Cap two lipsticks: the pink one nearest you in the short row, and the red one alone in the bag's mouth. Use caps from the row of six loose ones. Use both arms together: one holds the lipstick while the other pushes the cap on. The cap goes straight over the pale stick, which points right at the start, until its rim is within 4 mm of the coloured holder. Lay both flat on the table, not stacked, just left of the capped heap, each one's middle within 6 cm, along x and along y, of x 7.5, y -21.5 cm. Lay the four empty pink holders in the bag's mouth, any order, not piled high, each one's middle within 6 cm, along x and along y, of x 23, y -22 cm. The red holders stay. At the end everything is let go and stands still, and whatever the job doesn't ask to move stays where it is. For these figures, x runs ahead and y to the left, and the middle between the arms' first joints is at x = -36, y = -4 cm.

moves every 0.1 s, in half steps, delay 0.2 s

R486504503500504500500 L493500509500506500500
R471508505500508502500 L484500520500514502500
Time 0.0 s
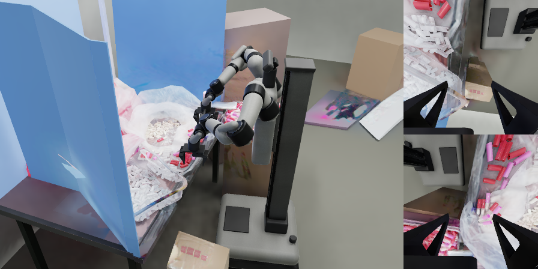C535 R506778677504600499401504516089e563692724 L489778588497600497599502484089e534691527

R441516508498514502460 L470502537498528504500
R427526509496518502460 L460500552498536504500
R406534510496524504460e442546482 L449502567497546506460e452502541
R399538508494526501475e434554475 L444504575495552506460e447504549
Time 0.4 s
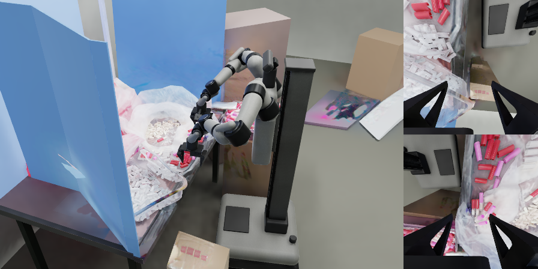C535 R497780679501600498403502523064e558696723 L485779592496600496596503471089e531692529

R386536510494528503491 L440504578495554508460
R387536506493526505500 L437502584497554508473
R395546505494526503500 L439506580495554506489
R395548503494526501500 L440508578495554508500
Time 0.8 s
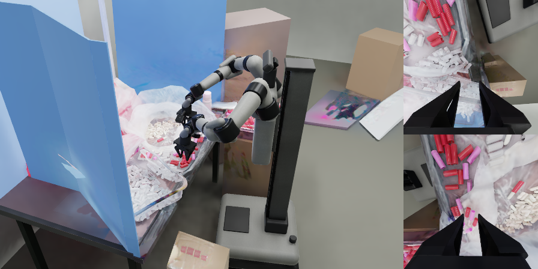C535 R474786683498600494409500542028e546706718 L475782605492600495579504439033e521695537

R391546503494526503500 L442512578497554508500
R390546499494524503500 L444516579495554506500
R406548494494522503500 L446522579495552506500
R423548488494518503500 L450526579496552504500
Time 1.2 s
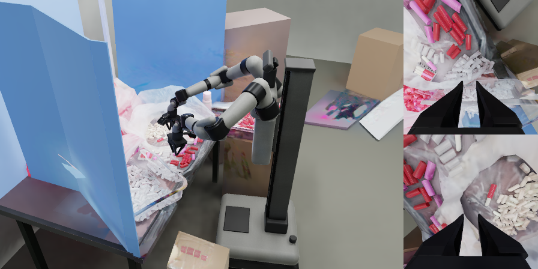C535 R452795687494599492420500560028e533717706 L463785619485599496549504413026e513700548

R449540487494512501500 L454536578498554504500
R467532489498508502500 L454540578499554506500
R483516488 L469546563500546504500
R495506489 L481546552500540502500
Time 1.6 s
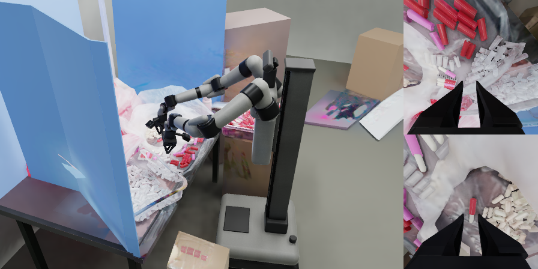C535 R438804688491599490428501570028e522722692 L452793631481598498513501401026e506707563

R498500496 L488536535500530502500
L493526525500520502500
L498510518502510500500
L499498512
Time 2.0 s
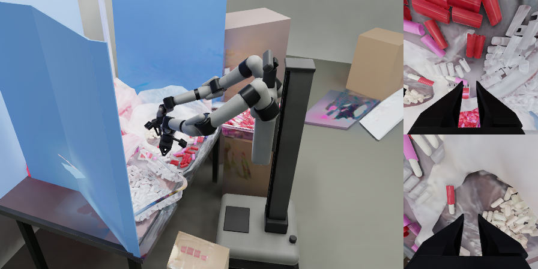C535 R437805687490599490429501571028e521723688 L447802638479598501487498401026e503712575

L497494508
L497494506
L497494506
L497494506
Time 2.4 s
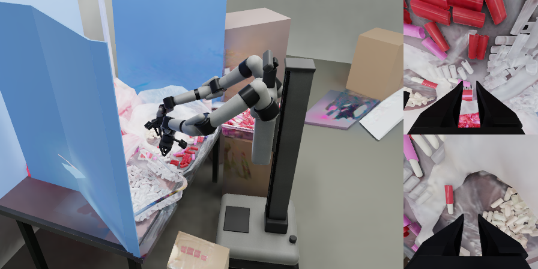C535 R437805687490599490429500571028e521723688 L447803639479598502484498401026e503713577

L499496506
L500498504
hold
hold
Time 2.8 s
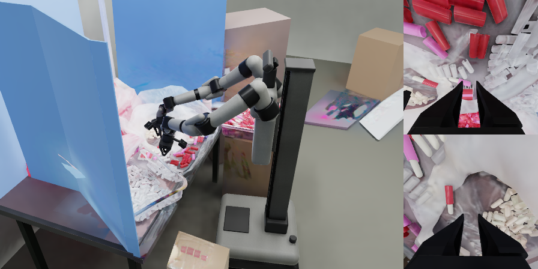C535 R436805687490599490429500571028e521723688 L447803639479598502484499401026e503713577

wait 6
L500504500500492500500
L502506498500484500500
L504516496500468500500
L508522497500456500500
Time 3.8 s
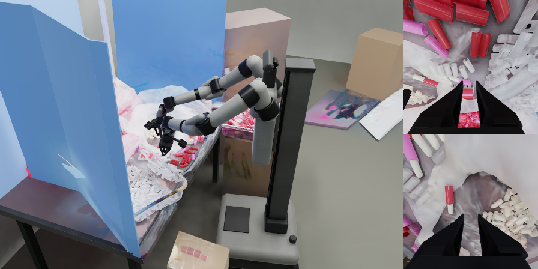C535 R436805687490599490429500570028e521723688 L447803640478598502487500401026e503714577

L512530485496452498500
L514532485496454496500
L511530491498466498500
L511530495498478498500
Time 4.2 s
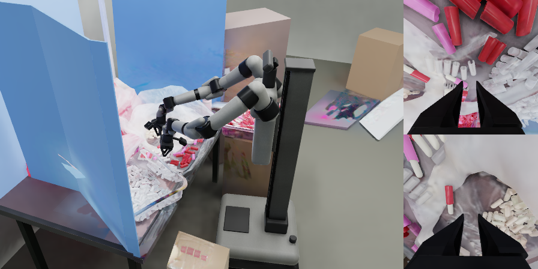C535 R436805687490599490429500570028e521723688 L447806641478597496518500402026e504717576

L510532497498490498500
L510534501
L504526496
L507520495
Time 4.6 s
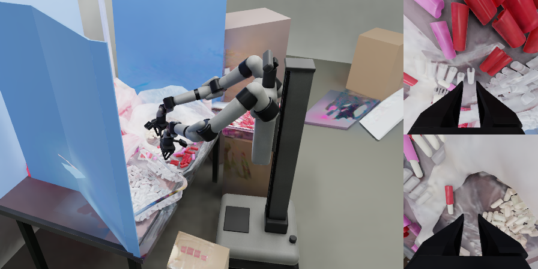C535 R436805687490599490429500570028e521723688 L448811640479598493531500405026e505721577

L511520493498500498474
L511520491498500498474
L511518493498500498489
L511518493498500498491
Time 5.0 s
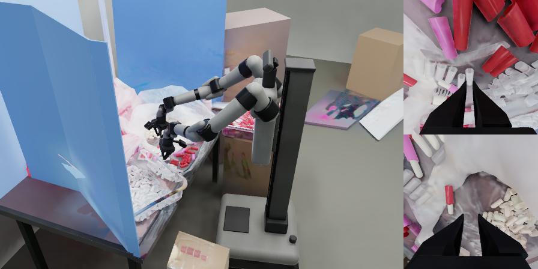C535 R436805687490599490429500570028e521723688 L447811640478597493531500405011e505722578

L511518491498500498491
L511518491498500496491
L511518491
L513518491
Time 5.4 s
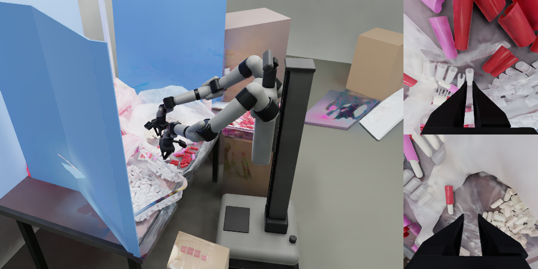C535 R436805687490599490429500570028e521723688 L447811641478597493531501405011e505722578

L513518491
L513518491
L513518491
L513518491
L513518491
L513516493
L513518493498498498514
L513518491498498498512
L513518491498500498509
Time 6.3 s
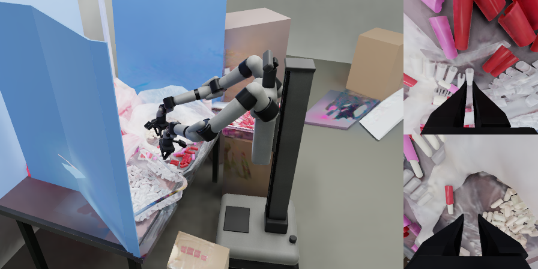C535 R436805687490599490429500570028e521723688 L447811641478597494531501405011e505722578

L511512495
L512512497
L511512495
L511516495
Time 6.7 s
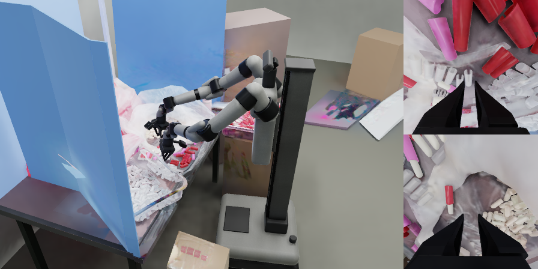C535 R436805687490599490429500570028e521723688 L447812640478597493531501405021e505722578

L511520495
L511518495498500498480
L511518491498500498480
L513518491498500496488
L513518493498500496488
L513518491498500496488
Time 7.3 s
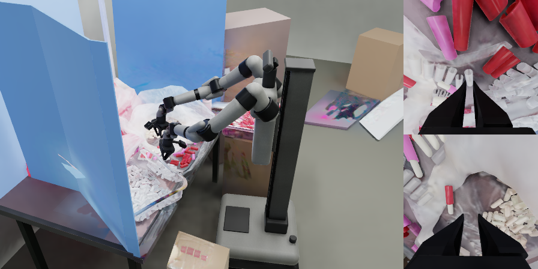C535 R436805687490599490429500570028e521723688 L447812640478597494531501405013e505722578

L513518491
L513518491
L513518491
L513518491
L513518491
L513518491
L513518491
L513518491
R502502484 L513500491
R503504468 L513484491
R506508440498498498500 L513462493506504499490
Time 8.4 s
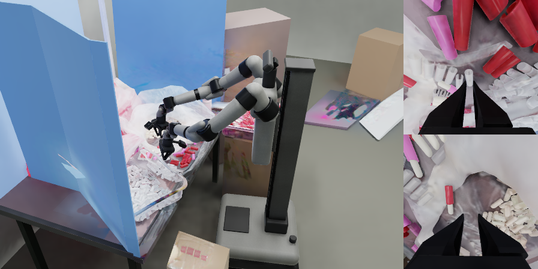C535 R436805687490599490429500571028e520723688 L447812641478597494531501405013e505722578

R508512420 L503446492514508503490
R507516430 L511440487530516505490
R505520448 L529444487542522504490
R506528477 L542450482546524503490
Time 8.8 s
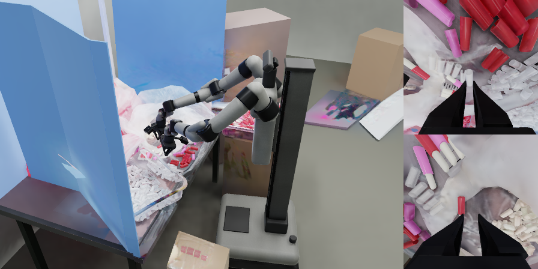C535 R437807676490599490428500570028e520725685 L450804642478597505525510404013e505718571

R506534497 L544452480546524503490
R504526504 L550452483548524503490
R502514504 L550452483548524505490
R498502500500498502471 L548464479542522504490
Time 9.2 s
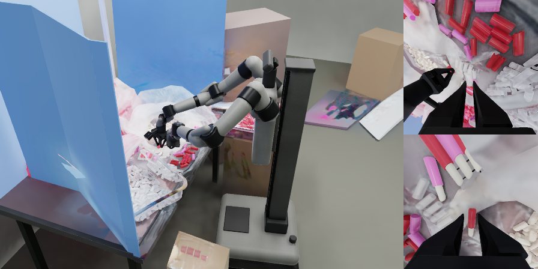C535 R438812671491599489428501570028e519727682 L458792643480588543506545411013e510713553

R500500502500498502471 L544470478538520502490
R500502502500500500486 L534478481528514501490
R502502504500500498486 L524488482518510502490
R502502502500500498486 L513494491510506501490
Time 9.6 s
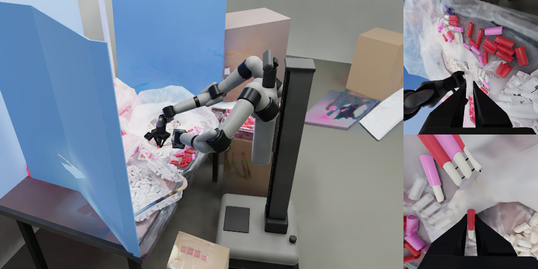C535 R437812671490599489428500569014e519728681 L468783641487570570492570429013e516711543

L505500494
R502502502 L502502496
L502502496
L502502496
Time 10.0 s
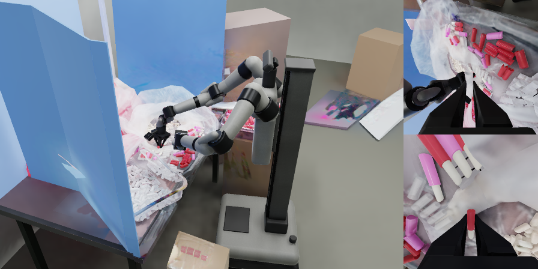C535 R438812671490599489428500569014e519728681 L470782639490565575489574434013e517711541

hold
hold
hold
R502484502
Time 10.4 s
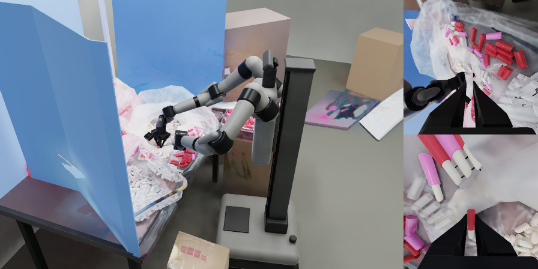C535 R438812671491599489428501569014e519727681 L470782639490565575489574434013e517711541

R500470502
R502456498497494506490
R502448496497486510490
R518454498494472516490
R530462503494462521490
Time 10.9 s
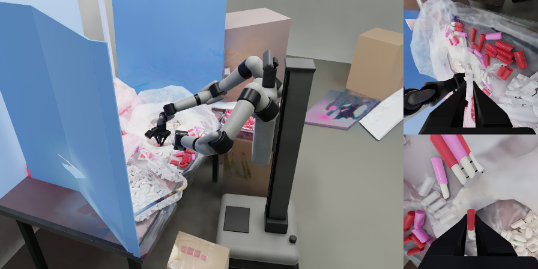C535 R438807670489599488425500566014e522727687 L470782639490565575489574434013e517711541

R542470500493456525490
R554482500494456523490
R555484494492454521490
R553482493492454523490
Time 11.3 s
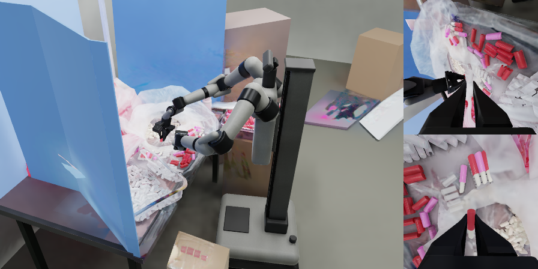C535 R444798668478595478410489542014e533725703 L470782639490565575489574434013e517711541

R553480489491454525490 L498502504
R556482488492454523490 L495504508500502498490
R554484487492454523490 L493504509500504496490
R552482485493454525490 L493502513500504496490
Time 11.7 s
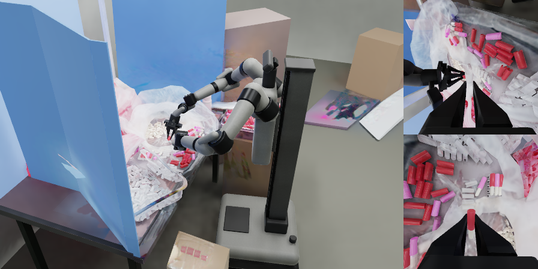C535 R452794666472590465404476514014e544722715 L470782639490565575489574434013e517711541

R554484481491452525490 L494500516500506496490
R554484479492452523490 L494500517501506494490
R552484481492454523490 L488500521501506494490
R548480479491454525490 L487502525503510492490
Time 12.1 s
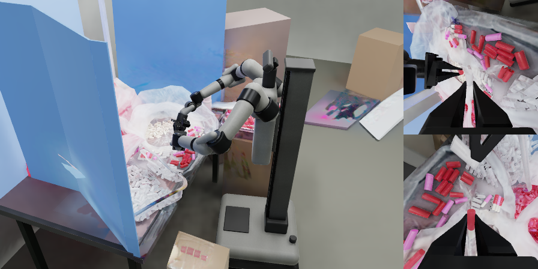C535 R464791662472581448412457479014e553718721 L469783640495566575489574434013e515713544

R547480477489454525490 L487502529503510490490
R546482479489454525490 L487502531503510490490
R546486481491454525490 L493504533503512490490
R547484477491454525490 L491502533503512492490
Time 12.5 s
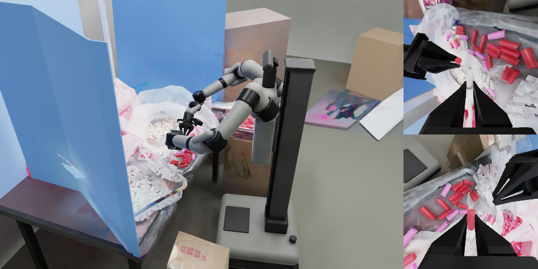C535 R475787657479573434434440454014e556717722 L466784643503566575489575435013e512716550

R543482470489454525490 L493502533503510490490
R542482464487454525490 L495502534503510490490
R534486461488458521490 L497504534503512490490
R528488461490464519490 L497504534503512490490
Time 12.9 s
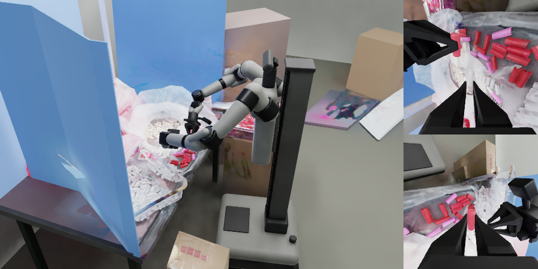C535 R484785653491566426465428440014e555720722 L464786648513565575489576436013e508719560

R517490468493474513490 L501502530505510492490
R513490473493480509490 L505500527505508492490
R506490481493490505490 L510500517503506494490
R501492488 L509498511
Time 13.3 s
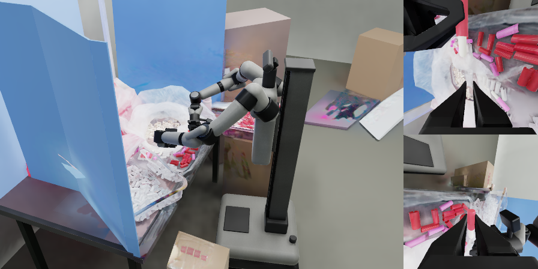C535 R489784648501563422487423437014e553725720 L463787652522563575489578438013e505721570

R501494494 L511498507500504496490
R499494494 L511498507500504496490
R499494494 L511496507
R498494496 L510496503
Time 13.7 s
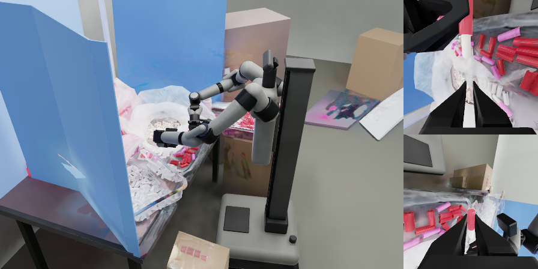C535 R489784647503562422490422438014e553726719 L465787653525562574489578439013e504722573

R500494496 L510494501
R500496496 L503498494
L503498492
L505496494
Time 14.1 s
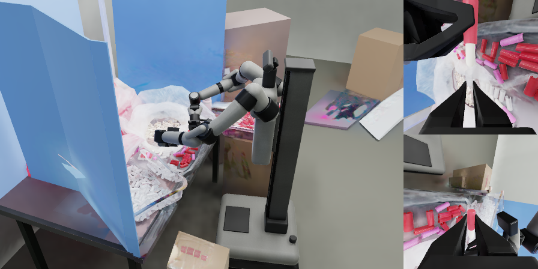C535 R489783647503561421490422439014e553726719 L467786655527561575489579440013e505722572

L502496496
L496496498
L496498500
hold
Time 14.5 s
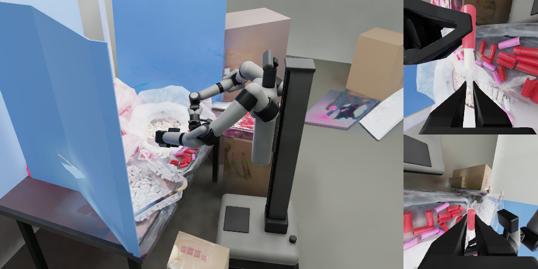C535 R489783647503561421490422439014e553726719 L468786653527561575490579440013e505721570

hold
hold
hold
hold
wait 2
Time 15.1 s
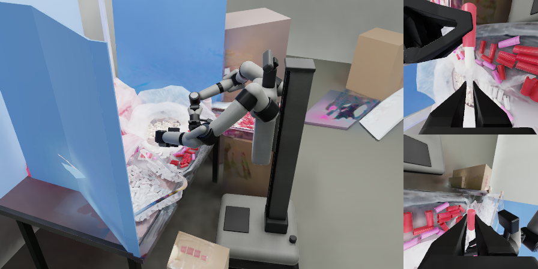C535 R489783646503561421490422439014e553726719 L468786653527561575490579439013e505721570

L504498498
L508496497
L511496493
L505498492
L501500494
hold
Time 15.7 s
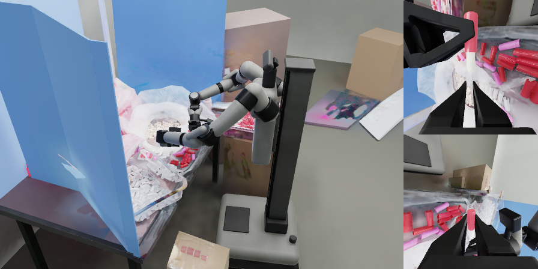C535 R489783646503561421490421439014e553726719 L470785653527561575490579439013e505721568

hold
hold
L505496494
L509494491
L505498492
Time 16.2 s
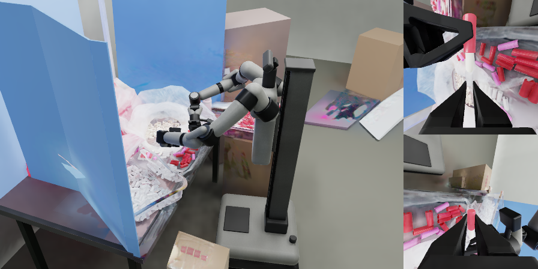C535 R489783646503561421490421439014e553726719 L470785652527561575490579439013e506720567

L501498492
L501498494
L503496492
L505496492
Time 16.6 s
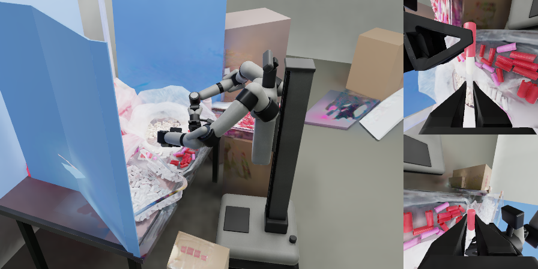C535 R489783646503561421490421439014e553726719 L471785651526561575490579439013e506720565

L505496492
L505496494
L503496494
L503494494
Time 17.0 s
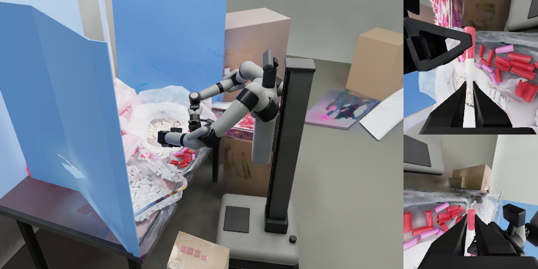C535 R489783646503561421491421439014e553726719 L472784650526561575490579439013e506719563

L503496494
L500498496
hold
hold
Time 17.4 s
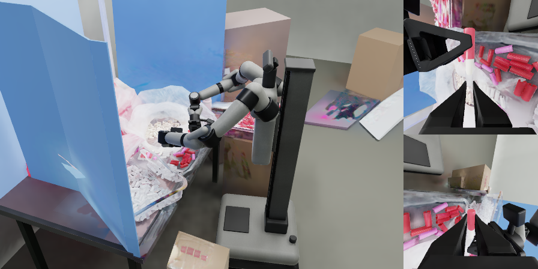C535 R489783646503561420491421440014e553726719 L472783649526561575490579439013e507718562

L502498498502494504490
L504498498503486510490
L509496495502480516490
L511494493504476519490
L513496493504474519490
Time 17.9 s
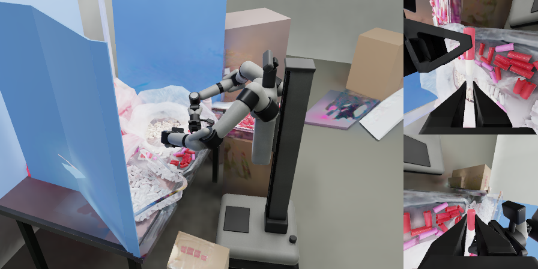C535 R489783646503561421491421439014e553726719 L472783649517562577489578439013e509717556

L515498493504474517490
L519500496503482512490
L518502498501488510490
L512502499501494506490
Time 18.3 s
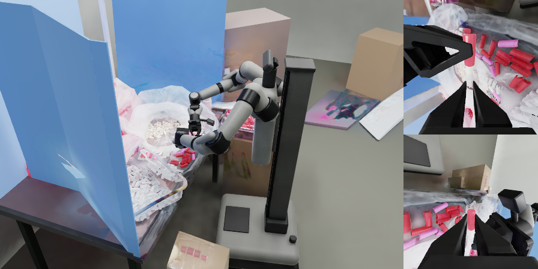C535 R489783646503561421491421439014e553726719 L473782648494561579490578439013e515715545

L516502502
L516502502
L520502504
L522502504
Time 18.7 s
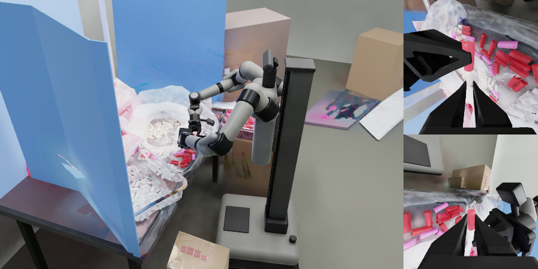C535 R489783646503561421491421439014e553726719 L475782647488561579490578438013e517714542

L522502504
L516502504
L512502505
L512502505
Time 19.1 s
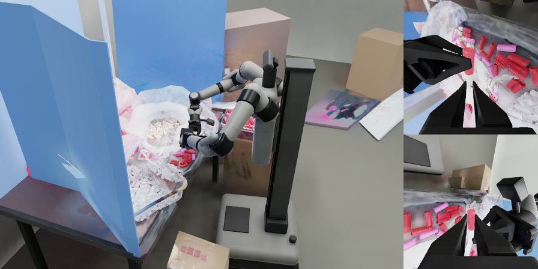C535 R489783646503561421491421439014e553726719 L477782647488560579490578438013e518714541

L512502505
L512502505
L512502505
L510502505
L508502503
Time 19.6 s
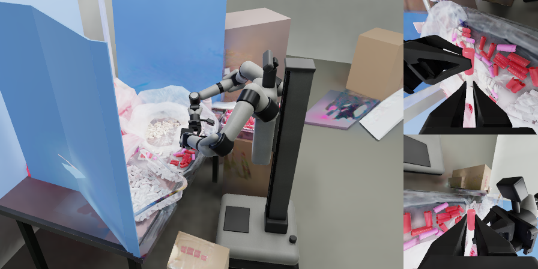C535 R490783646503561421491421439014e553726719 L477782647487560579489578438013e518714541

L506502503
L506500503
L506500503
L506500503500502498519
L506500503500502498519
L504500502500502500515
L486498499
L486496497
L490496499
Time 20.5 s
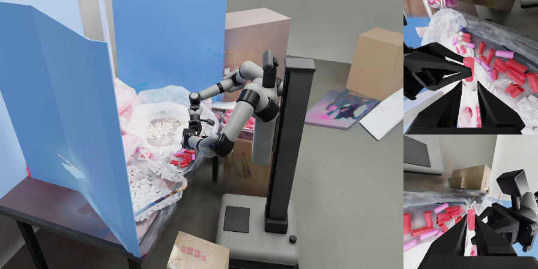C535 R490783646503561421490421439014e553726719 L480783647491561579489578439030e518714541

L490496499
R493504511508500499490 L493490489
R488510523514500497490 L496486478
R478518540526500497490 L493478451496500500500
R475528550535498494490 L491472433494498499500
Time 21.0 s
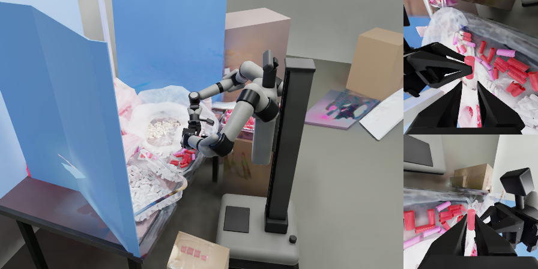C535 R488784648502564423490424436014e552725719 L479782647490560579489578439030e519713540

R465534567545498493490 L481466412494498501500
R456536574549500491490 L476466399494500501500
R456540572551500491490 L470472404492498501500
R457544570551498491490 L472476417494498499500
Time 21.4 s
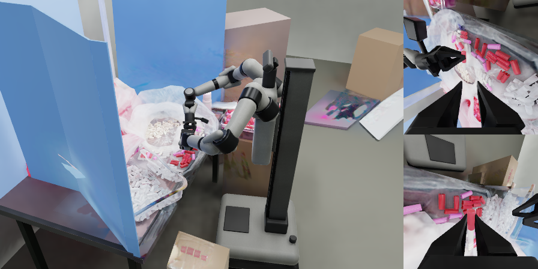C535 R481791662505583445485446417014e546720717 L477776634490562578489577437030e522705535

R462552560551496491490 L482486440
R464558557551498491490 L485492454496498500500
R478556534539498492490 L494496477
R486552517531498495490 L495498487
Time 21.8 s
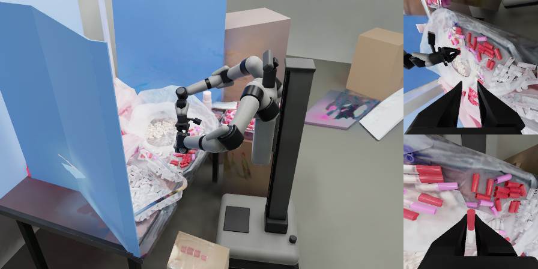C535 R472801678510597479481482404014e535718709 L473772620490565576489575435030e526698531

R494542501516498498490 L499500494
R501536494 L499500494
R507526495498498498514 L499500494
R506512497498498498512 L499500494
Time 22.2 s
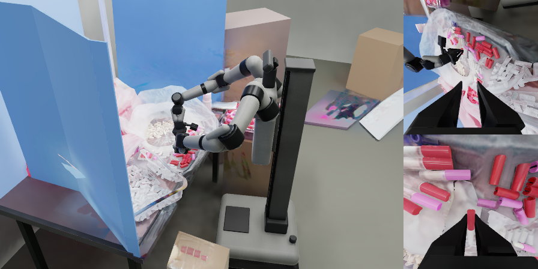C535 R469809682513599498481500402014e529720702 L473772619490565575489574434030e526698531

R505502494498498498510 L499500494
R503502494 L498500496
R505502494
R504500496
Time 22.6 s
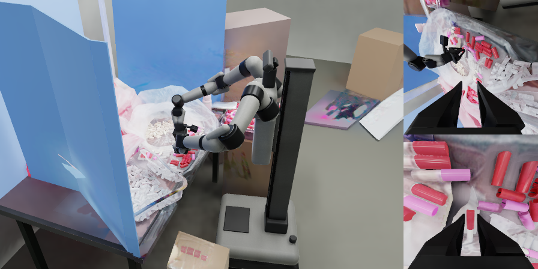C535 R469812682513599498481500402025e529722701 L473772618490565575489574434030e527698531

R502500496
hold
hold
hold
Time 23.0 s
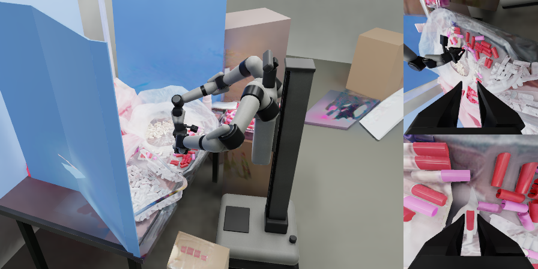C535 R470812682514599498481500402025e529722701 L472772618490565575489574434030e527697531

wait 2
R502484500
R500468500
R505450492501496506500
R508438483503494512500
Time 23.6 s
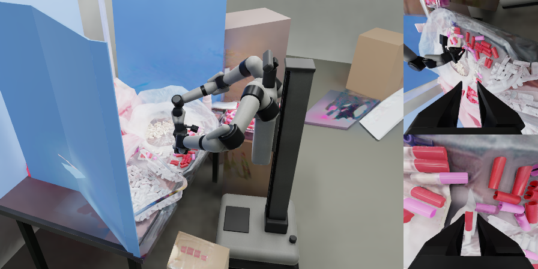C535 R470811680515599496482499402025e529721702 L472772618490565575489574434030e527697531

R527452455502490516531
R539470438504488519531
R555488413502482520517
R560498406502482522500
